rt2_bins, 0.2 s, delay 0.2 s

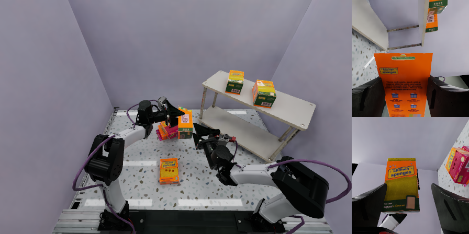R 338 -35 242, 97 21 12, 12 0 -99, 87. L 400 27 271, 29 -96 -1, -14 -5 99, 65. Camera -120 45 809, 70 2 -72, 1 -100 -2

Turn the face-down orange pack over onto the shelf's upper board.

0 130 133 128 128 128 128 1 128 128 128 128 128 128 78
